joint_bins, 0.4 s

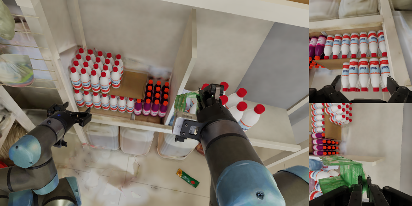R joints 125 -116 96 -128 -112 104, 348 -99 1054, 86 14 -49, 48 8 87, 9. L joints -61 -33 -151 -31 66 17, 373 310 728, 84 1 -54, -1 100 0, 87. Camera 18 2 1469, 54 2 -84, 25 -96 13

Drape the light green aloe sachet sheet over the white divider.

138 126 158 42 108 107 0 128 128 128 128 128 128 254
